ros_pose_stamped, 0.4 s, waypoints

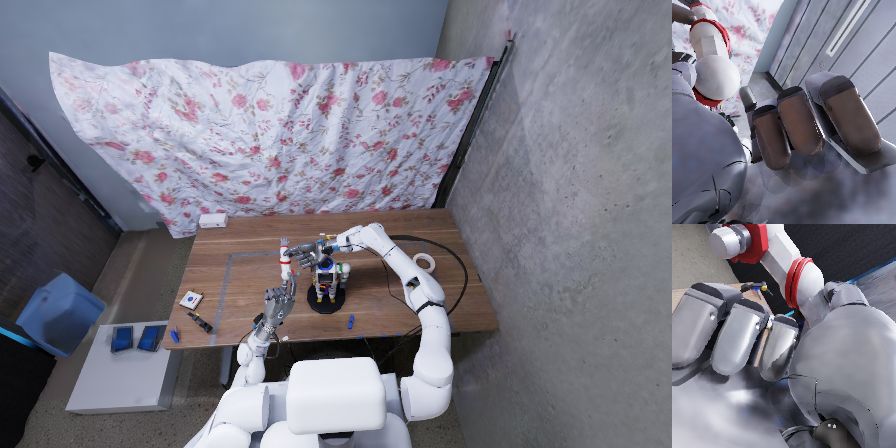R 519 166 355, -42 88 23, -9 -29 95, 26, tips -44 -138 235, -45 -175 240, -20 -140 138, -1 -142 133, 16 -149 128. L 433 160 344, 97 16 16, -9 -35 93, 45, tips -89 135 214, -88 193 219, -43 152 124, -25 150 119, -8 162 111. Camera -118 13 1284, 65 -4 -76, -6 -100 1
right_pose: {position: {x: 0.5192, y: 0.1665, z: 0.3545}, orientation: {x: 0.200, y: -0.589, z: -0.777, w: 0.096}}
right_gripper: {position: 0.0257}
right_thumb: {thumb_x: -0.0444, thumb_y: -0.1378, thumb_z: 0.2354}
right_index: {index_x: -0.0451, index_y: -0.1753, index_z: 0.2400}
right_middle: {middle_x: -0.0196, middle_y: -0.1400, middle_z: 0.1380}
right_ring: {ring_x: -0.0009, ring_y: -0.1418, ring_z: 0.1332}
right_little: {little_x: 0.0161, little_y: -0.1493, little_z: 0.1280}
left_pose: {position: {x: 0.4326, y: 0.1598, z: 0.3443}, orientation: {x: 0.497, y: 0.418, z: 0.654, w: 0.387}}
left_gripper: {position: 0.0450}
left_thumb: {thumb_x: -0.0889, thumb_y: 0.1349, thumb_z: 0.2137}
left_index: {index_x: -0.0885, index_y: 0.1934, index_z: 0.2187}
left_middle: {middle_x: -0.0428, middle_y: 0.1524, middle_z: 0.1240}
left_ring: {ring_x: -0.0250, ring_y: 0.1500, ring_z: 0.1186}
left_little: {little_x: -0.0085, little_y: 0.1617, little_z: 0.1114}

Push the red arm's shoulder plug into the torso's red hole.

right_pose: {position: {x: 0.5215, y: 0.1655, z: 0.3556}, orientation: {x: 0.201, y: -0.590, z: -0.776, w: 0.094}}
right_gripper: {position: 0.0000}
right_thumb: {thumb_x: -0.0445, thumb_y: -0.1375, thumb_z: 0.2355}
left_pose: {position: {x: 0.4695, y: 0.1638, z: 0.3491}, orientation: {x: 0.495, y: 0.419, z: 0.656, w: 0.387}}
left_gripper: {position: 0.0471}
left_thumb: {thumb_x: -0.0887, thumb_y: 0.1354, thumb_z: 0.2137}
left_index: {index_x: -0.0882, index_y: 0.1927, index_z: 0.2187}
left_middle: {middle_x: -0.0428, middle_y: 0.1524, middle_z: 0.1241}
